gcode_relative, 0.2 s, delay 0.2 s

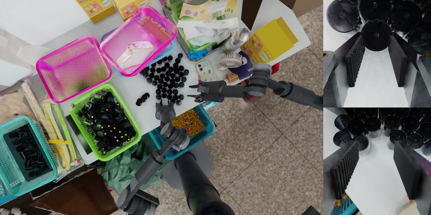R 545 -203 112, 34 41 -84, 77 -64 0, 39. L 565 -63 33, 33 -17 -93, -46 -89 -1, 27. Camera 513 -21 975, 4 -1 -100, -47 -88 0

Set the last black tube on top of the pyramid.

T1 G91 G1 X0.0 Y0.0 Z0.0 A0.0 B0.0 C0.0 S40.1
T2 G91 G1 X-0.9 Y2.1 Z6.4 A0.0 B0.0 C0.0 S22.4
